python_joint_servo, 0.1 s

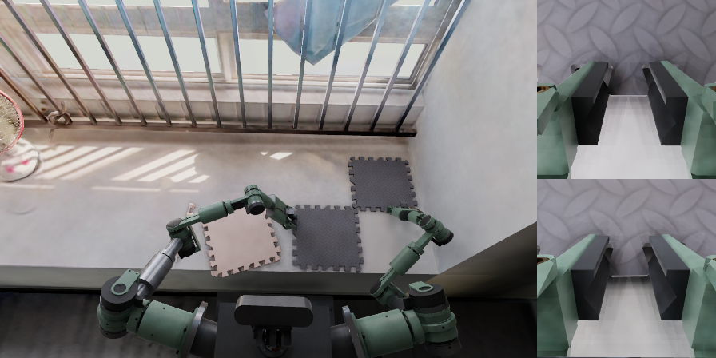R joints 118 -93 -35 -102 4 96 -36, 552 -541 19, 55 -1 -83, -2 -100 -1, 24. L joints 29 94 -34 -68 -62 67 21, 473 -78 20, 0 -53 -85, -100 0 0, 25. Camera -107 -1 1380, 51 3 -86, 4 -100 -1
right.servo_j([2.062, -1.628, -0.605, -1.782, 0.071, 1.678, -0.633])
right.gripper.move(0.024)
left.servo_j([0.500, 1.640, -0.595, -1.184, -1.089, 1.174, 0.361])
left.gripper.move(0.025)

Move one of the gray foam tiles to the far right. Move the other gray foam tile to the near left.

right.servo_j([2.064, -1.629, -0.605, -1.782, 0.064, 1.678, -0.625])
right.gripper.move(0.039)
left.servo_j([0.503, 1.639, -0.596, -1.186, -1.089, 1.169, 0.362])
left.gripper.move(0.040)
